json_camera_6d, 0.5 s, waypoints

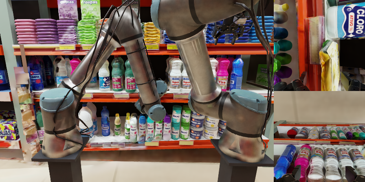R 476 -257 898, 4 74 67, -100 1 5, 87. L 145 15 1117, 10 10 99, 3 -99 10, 71. Camera 279, 0 -97 -23
{"right": {"position": [0.476, -0.257, 0.898], "rotation": [-0.028, 0.669, -0.743, -0.999, 0.013, 0.050], "gripper": 0.087}, "left": {"position": [0.145, 0.015, 1.117], "rotation": [-0.994, -0.023, 0.104, 0.033, -0.994, 0.101], "gripper": 0.071}}

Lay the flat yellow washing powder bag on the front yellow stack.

{"right": {"position": [0.476, -0.257, 0.898], "rotation": [-0.028, 0.669, -0.743, -0.999, 0.013, 0.050], "gripper": 0.087}, "left": {"position": [0.139, 0.006, 1.121], "rotation": [-0.990, -0.029, 0.139, -0.003, -0.974, -0.228], "gripper": 0.017}}
